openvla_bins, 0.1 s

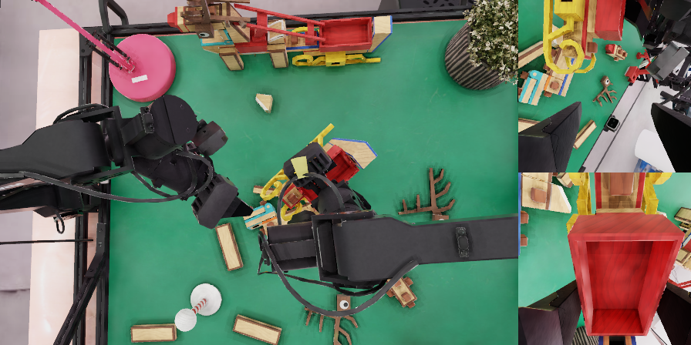R 113 3 642, -1 -46 89, -64 -68 -36, 52. L -32 44 590, 73 43 52, 39 36 -85, 57. Camera 822, -13 -5 -99

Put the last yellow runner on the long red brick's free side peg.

136 111 131 118 138 125 121 121 129 122 128 128 128 189
